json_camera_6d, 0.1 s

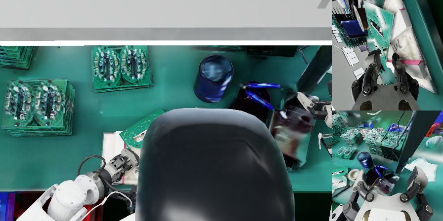R 382 -61 1016, -26 -74 62, 96 -26 8, 120. L -100 143 1193, 58 -33 74, -39 68 62, 28. Camera 1194, 0 -38 -92
{"right": {"position": [0.382, -0.061, 1.016], "rotation": [-0.100, -0.616, -0.782, 0.962, -0.261, 0.083], "gripper": 0.120}, "left": {"position": [-0.100, 0.143, 1.193], "rotation": [0.712, 0.648, -0.270, -0.389, 0.685, 0.616], "gripper": 0.028}}

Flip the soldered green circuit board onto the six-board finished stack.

{"right": {"position": [0.382, -0.061, 1.016], "rotation": [-0.100, -0.616, -0.782, 0.962, -0.261, 0.083], "gripper": 0.120}, "left": {"position": [-0.090, 0.137, 1.204], "rotation": [0.712, 0.647, -0.271, -0.389, 0.685, 0.616], "gripper": 0.026}}
